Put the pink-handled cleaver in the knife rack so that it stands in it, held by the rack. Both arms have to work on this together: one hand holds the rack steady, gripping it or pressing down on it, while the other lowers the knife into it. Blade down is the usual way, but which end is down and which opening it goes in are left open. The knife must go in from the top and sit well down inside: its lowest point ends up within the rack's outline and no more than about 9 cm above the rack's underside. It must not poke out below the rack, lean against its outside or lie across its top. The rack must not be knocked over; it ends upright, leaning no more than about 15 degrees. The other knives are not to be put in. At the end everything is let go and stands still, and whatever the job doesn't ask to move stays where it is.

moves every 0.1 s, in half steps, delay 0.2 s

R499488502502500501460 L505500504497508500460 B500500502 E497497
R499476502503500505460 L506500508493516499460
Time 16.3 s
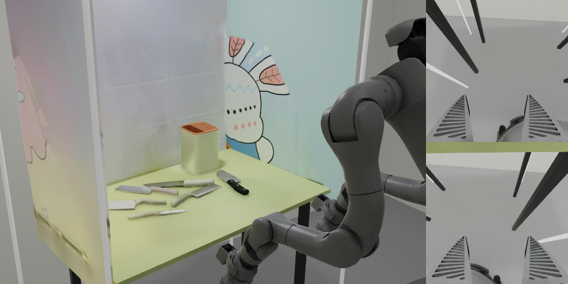C520 R592765671468587538577500564119e660660574 L504769589467589533575504565119e572660498 E500533

R499446502505498509460 L511496517483538501460
R499422502507498514460 L515492526476554504486
R497398503509496518460 L512486526471568507494
R497388500510496519460 L509482526467576509500
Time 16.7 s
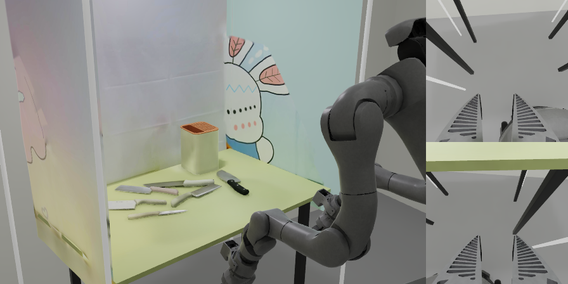C520 R590757672463584541576502565055e663660572 L509769593474591532587507549063e564659500 E500533

R495384506511494517473 L501474524466578513500
R489384507513494516492 L490466528470578517500
R484384516516494516500 L487458531472578518500
R479386519516492516500 L486452532472578521500
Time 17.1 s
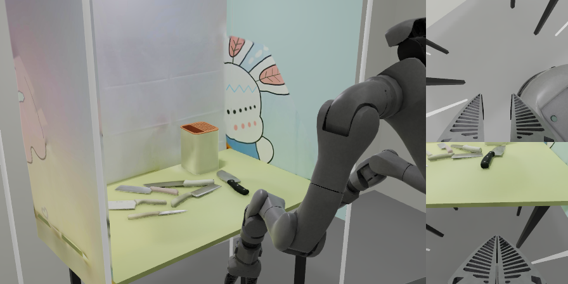C520 R588734674452575546574506567000e671658567 L520767600487597522599515493059e539651510 E500533

R474384525517492517500 L481440541475576526500
R470382530518492515500 L482430550478576529500
R466384531518494515500 L483422554481574531500
R462384536518494515500 L484418560486576535500e474430596
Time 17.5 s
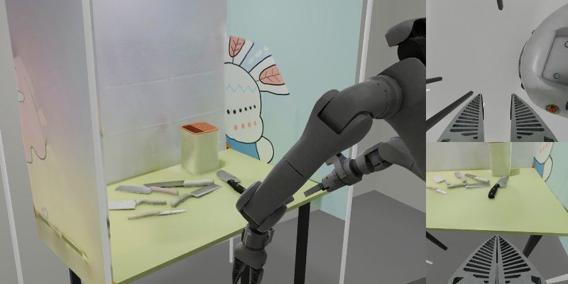C520 R585714678443565551570506571000e676657566 L525763601485598510580518443059e522639526 E500533

R457384542520494517500 L488418561492578535500e483434580
R454384545520494517500 L500426550491580532500
R450390547520494517500 L496422549493580530500
R445394550521494515500 L496420551496580530500
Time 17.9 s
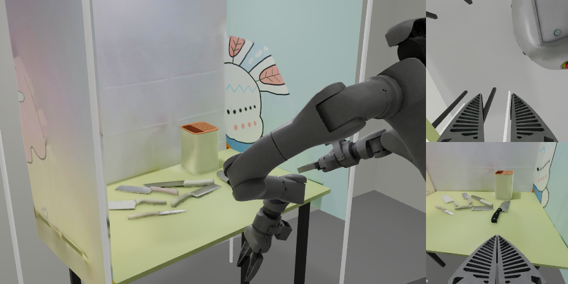C520 R577690686434551556566504575000e676658570 L525750607466594511526520405059e516624546 E500533

R447416547515494513500 L494416547494582529500
R450438544512496510500 L497416541491584526500
R462462533508498506500 L486406551487584525500e478362539
R472478521505498504500 L475400555484582526500e485342537
